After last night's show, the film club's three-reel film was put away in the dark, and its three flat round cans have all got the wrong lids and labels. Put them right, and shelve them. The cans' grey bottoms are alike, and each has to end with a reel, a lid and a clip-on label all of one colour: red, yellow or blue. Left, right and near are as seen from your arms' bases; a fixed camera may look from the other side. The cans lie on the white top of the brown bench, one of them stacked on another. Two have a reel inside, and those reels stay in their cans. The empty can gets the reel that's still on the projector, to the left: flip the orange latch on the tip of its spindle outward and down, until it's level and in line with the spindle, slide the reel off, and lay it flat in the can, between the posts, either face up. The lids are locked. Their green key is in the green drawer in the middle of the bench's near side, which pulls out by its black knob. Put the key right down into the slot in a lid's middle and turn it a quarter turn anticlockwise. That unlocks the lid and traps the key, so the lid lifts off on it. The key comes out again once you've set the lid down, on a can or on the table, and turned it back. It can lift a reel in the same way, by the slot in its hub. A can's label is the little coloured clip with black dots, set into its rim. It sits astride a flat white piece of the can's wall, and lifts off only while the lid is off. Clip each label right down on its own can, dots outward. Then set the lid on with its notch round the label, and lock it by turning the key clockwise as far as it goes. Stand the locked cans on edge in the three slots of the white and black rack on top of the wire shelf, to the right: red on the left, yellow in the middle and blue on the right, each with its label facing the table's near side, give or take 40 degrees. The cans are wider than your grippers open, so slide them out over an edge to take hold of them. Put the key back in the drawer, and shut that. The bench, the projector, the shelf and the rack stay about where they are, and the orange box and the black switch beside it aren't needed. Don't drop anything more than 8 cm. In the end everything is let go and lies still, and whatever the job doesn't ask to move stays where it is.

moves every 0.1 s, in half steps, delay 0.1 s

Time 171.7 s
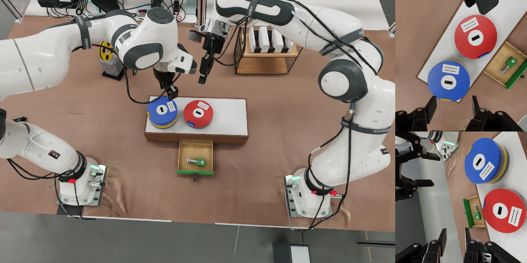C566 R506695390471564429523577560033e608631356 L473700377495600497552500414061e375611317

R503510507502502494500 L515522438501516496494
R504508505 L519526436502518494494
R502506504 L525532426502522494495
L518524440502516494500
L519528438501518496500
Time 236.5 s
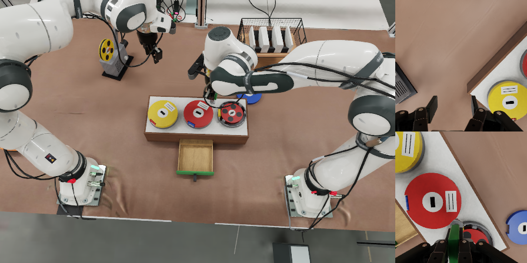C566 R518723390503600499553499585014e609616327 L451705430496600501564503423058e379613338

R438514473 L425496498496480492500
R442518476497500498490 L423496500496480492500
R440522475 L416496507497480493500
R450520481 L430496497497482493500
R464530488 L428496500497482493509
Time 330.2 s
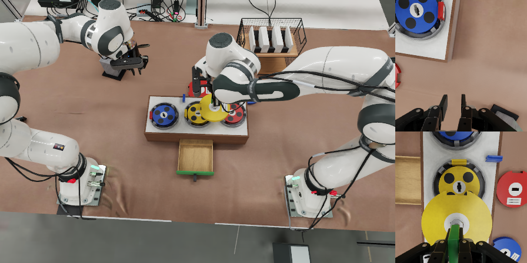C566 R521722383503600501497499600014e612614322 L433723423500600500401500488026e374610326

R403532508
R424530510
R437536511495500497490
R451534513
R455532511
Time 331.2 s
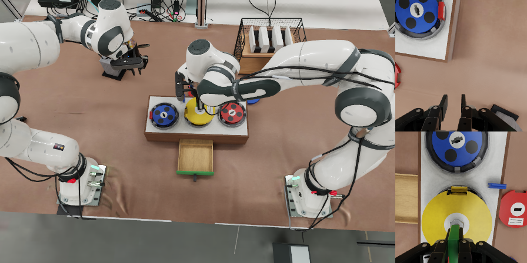C566 R505729384504600501495500600014e604620334 L433723423500600500401500488026e374610326

R486526507
R486528507
R486528507
R486524507
R487522506
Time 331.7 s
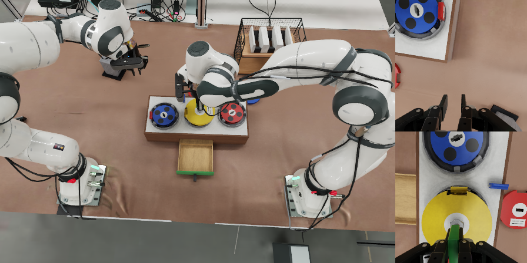C566 R505731384504600500495500600014e603621335 L433723423500600500401500488026e374610326

R487518506
R488516507
R488514507
R488514507
R488514507
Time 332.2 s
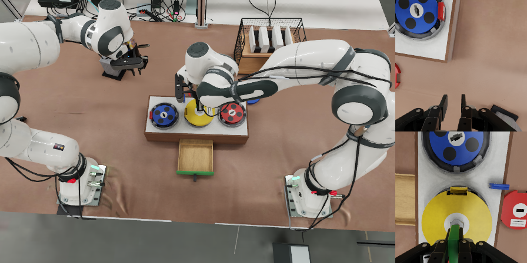C566 R505732384504600501495500600014e602621336 L433723423500600500401500488026e374610326

R488510507
R491506506
R496502502
hold
hold
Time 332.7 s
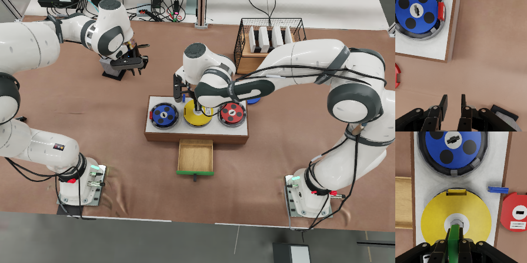C566 R503734385505600500496500600014e601623338 L433723423500600500401500488026e374610326

R503496499
R504494501
R506494499
R506494499
R506496499
R506496499
R506496499
R506496499
R506496499
R506496499
R506496499
R506496499
R504498498
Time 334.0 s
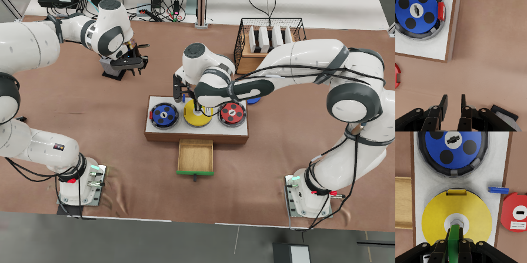C566 R503734385505600500496500600014e601623338 L433723423500600500401500488026e374610326

hold
R504508498
R502514497
R502516497
R500520500499486502490
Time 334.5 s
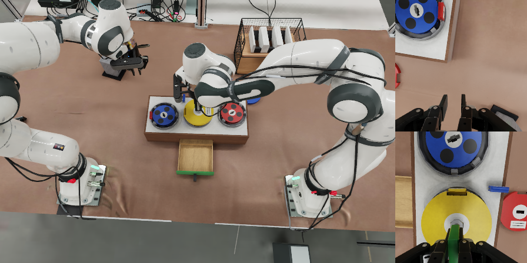C566 R503734384505600500496500600014e601623338 L433723423500600500401500488026e374610326

R499522502499472502490
R496522502501490503490
R494522501501514503490
R493522500501530503490
R494522501501540503490
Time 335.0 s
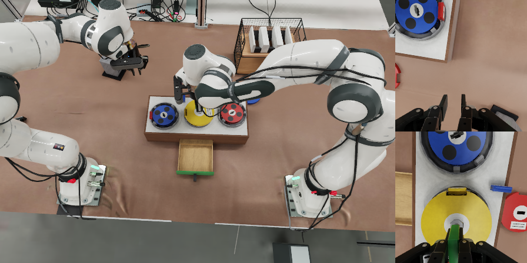C566 R504735384506600501495500600014e601623338 L433723423500600500401500488026e374610326

R493522503499514504490
R493522503498486503490
R492520504498480503490
R492520504498484503490
R492520504498490503490
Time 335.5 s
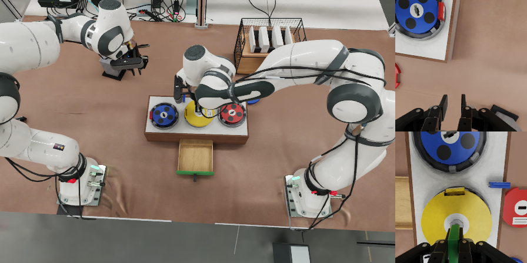C566 R504736384507600501500499600014e601623338 L433723423500600500401500488026e374610326

R491520503498492503490
R491520503498494503490
R491520503499494504490
R491520503499494504490
R493518503
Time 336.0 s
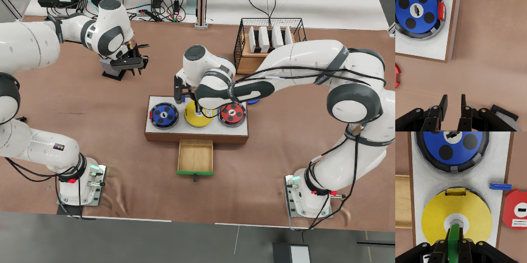C566 R504736384506600501497499600014e601623338 L433723423500600500401500488026e374610326

R494518501
R494518501
R494518501
R493516481
R495514461
R493514438
R494512415
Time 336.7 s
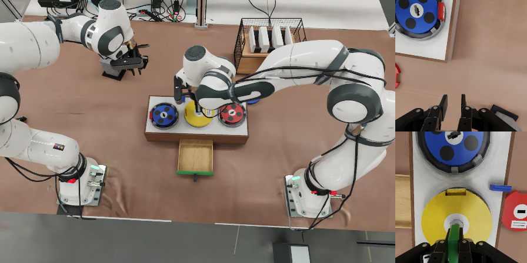C566 R504736384505600502495499600014e601622337 L433723423500600500401500488026e374610326

R498510398
R501508393
R505508405496506499490
R509506417494508498490
R510506427493508500490
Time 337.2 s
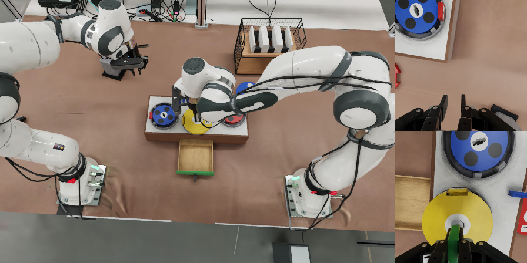C566 R502736373505600503492497600014e602620333 L433723423500600500401500488026e374610326

R508504433493508500490
R508504438493508500490
R508504438493508500490
R507504442493508500490
R507504450493508500490
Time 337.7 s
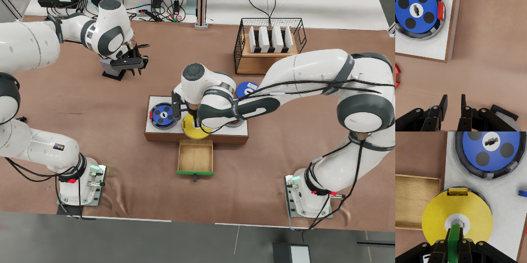C566 R502736368505600504492497600014e602619331 L432723423500600500401500488026e374610326

R507504457493508500490
R508504459492508502490
R507504461492508502490
R506508466492516502490
R507512471493526500490
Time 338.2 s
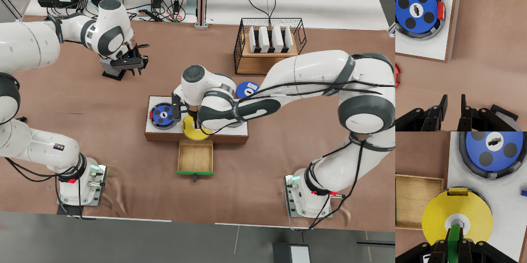C566 R502736366505600503493497600014e602619330 L432723423500600500401500488026e374610326

R507516478494532501490
R506516480494564501490
R506516480494594501490
R507516478494614501490
R507516478494622501490
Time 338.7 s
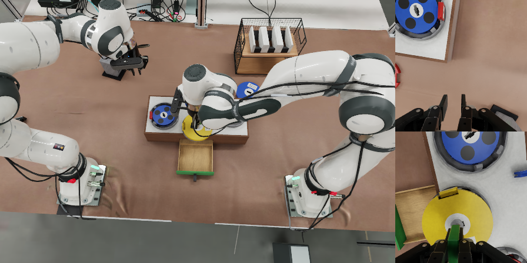C566 R502736366504600501529497596014e603619329 L432723423500600500401500488026e374610326

R507516478494626501490
R507516478494628501490
R507516478494630501490
R508516477493630503490
R508516477493630503490
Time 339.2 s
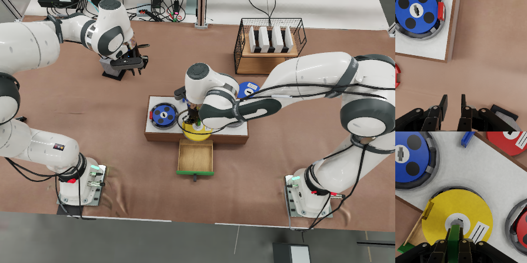C566 R502736366502600499590498544014e603618328 L432723423500600500401500488026e374610326

R507516476493630503490
R507514478493592500490
R509514482494554498490
R511514488494526498490
R511516491494516498490
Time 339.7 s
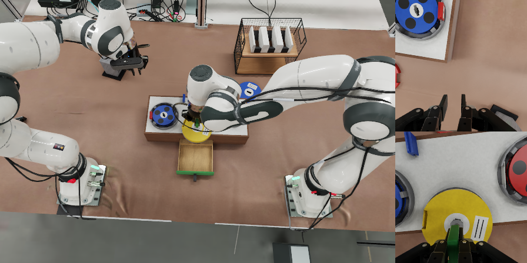C566 R502736364499600497599500487014e604617326 L432723423500600500401500488026e374610326

R512514489494510498490
R511514488494508498490
R511514488497506498490
R511514488
R511514488
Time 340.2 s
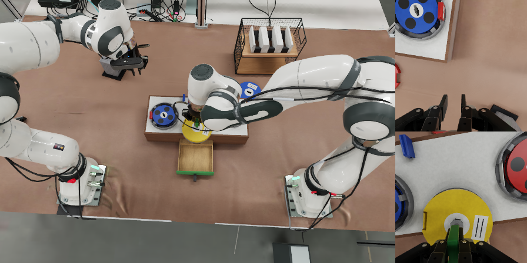C566 R502736364499600497598501482014e604617326 L432723423500600500401500488026e374610326

R512514486
R512514486
R511514488494532498490
R511514488490562501490
R511514488492554502490
R512514486493532500490
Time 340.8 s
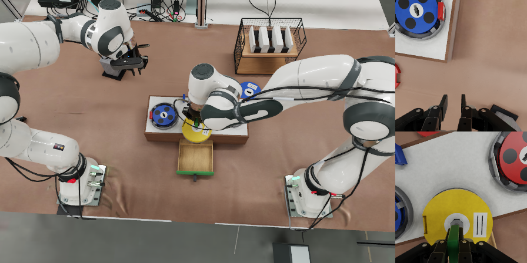C566 R502736364497600495594501466014e604617326 L432723423500600500401500488026e374610326

R510514485496514499490
R510514485497508498490
R510514485497506498490
R510514485497504498490
R510514485
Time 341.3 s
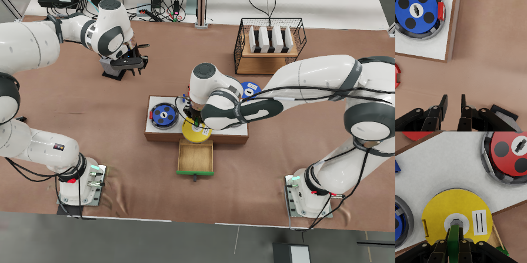C566 R502736364496600495591501458014e604617325 L432723423500600500401500488026e374610326

R510514485
R508490488 L507506478
R504466493 L514512457
R509446501497498498490 L523518429500504500500
R512428511499492497490 L526520410
R516414520499488497490 L531520403
R529424536500478500490 L533518400502502494500
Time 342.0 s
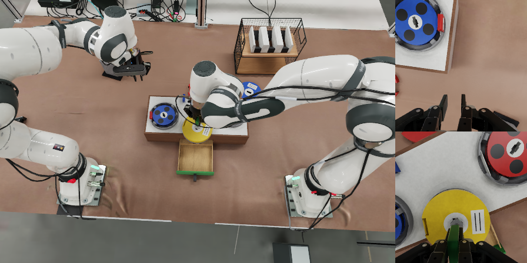C566 R503733365498600494591500459014e605616324 L435726414497600499401497490026e374610322

R541442547499470502490 L535518401503502492500
R553462557499466502490 L536520402503502492500
R543474543500474500490 L528514430504500491500
R547480541500474500490 L529514431502500489500
R549480538500470500490 L532516427502500489500
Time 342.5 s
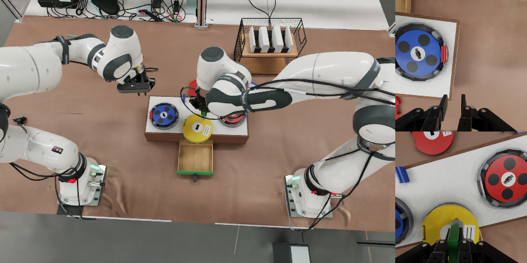C566 R510728373499600494596500474014e609615322 L440729398495600500400495493026e372611313

R557476545500466500490 L536520416501502491500
R546474535499474502490 L533516433501500491500
R553472540499472502490 L529526442501500491500
R560472547499466502490 L525536452501500488500
R559474544500466500490 L523540458501500488500
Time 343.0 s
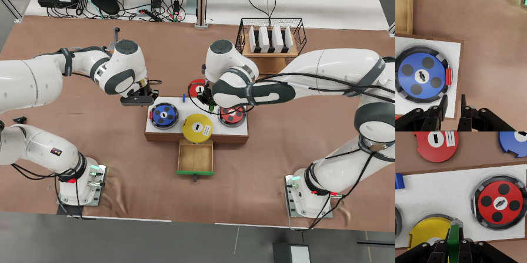C566 R518728381500600495600500492014e611614322 L444733386495600500400495494026e371611308

R564474552500464500490 L518548469499498490500
R567474554500460500490 L518554481499498490500
R562474548500464500490 L518550488498498492500
R566474553500462500490 L520540492497498491500
R569476555500460500490 L522528493496498492500
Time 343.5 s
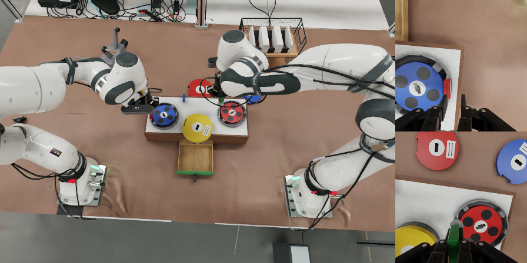C566 R530728392501600495599500514014e614614323 L443740382496600502400496495026e371611308

R562476551500462500490 L524520497496498492500
R566476553500462500490 L524516497496498492500
R568476557500460500490 L524514497496498492500
R562474551500462500490 L524514497496498492500
R566474556501462498490 L521512494496498492500
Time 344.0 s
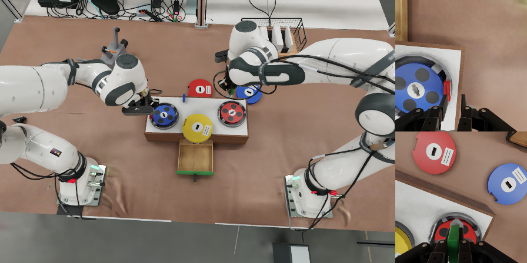C566 R541728402502600495593500537014e616614324 L444742382497600502400497495026e372611309

R568474560501458498490 L516510494496498495500
R562474555501462498490 L511504495
R566474560502460497490 L506500499
R568474567502458497490 L502496501
R561474564501462496490 L501494503
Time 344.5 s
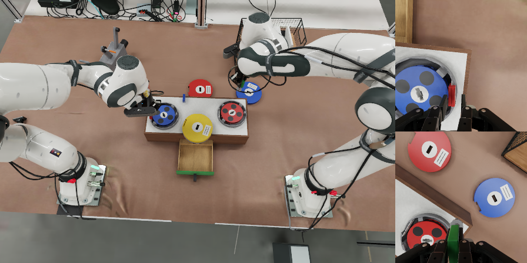C566 R553728411502600495582502557014e618614326 L446744381499600500400500494026e373611312

R564480569501460496490 L501494503
R566488575502458494490 L501494503
R561494571502460494490 L500496500
R556514571499462494490
R552532570499464494490
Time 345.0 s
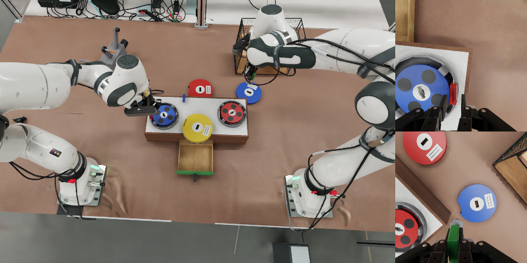C566 R565727420503600496567501575014e619614328 L447743381500600500400500493026e373611312

R551546572499464494490
R538564566501470496490 L496498499
R526576558502478497490 L496498499
R516574549504482498490 L496498499
R508580539504486498490 L497498498
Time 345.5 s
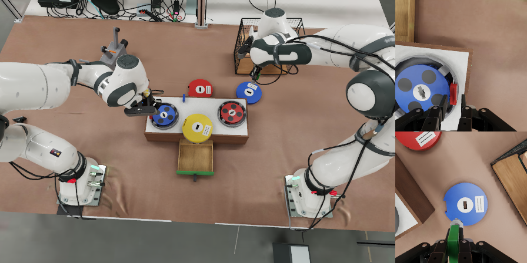C566 R573739427505600495554502584014e618617336 L447743381500600500400500494026e373611312

R506576530504490498490
R507570526504492498490
R506546523504494498490
R506536523504494498490
R505530525505494496490
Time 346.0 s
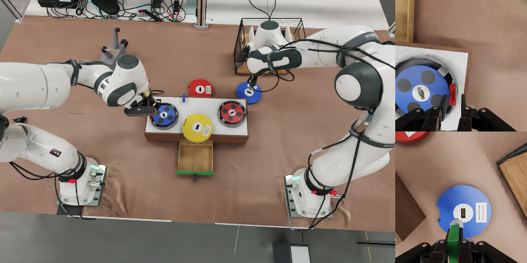C566 R573754429505600494552503586014e616621345 L446743381500600500400500493026e373611312

R505526525505494496490
R506526523504496498490
R504522522504496498490
R506520523504496498490
R504516522504496498490
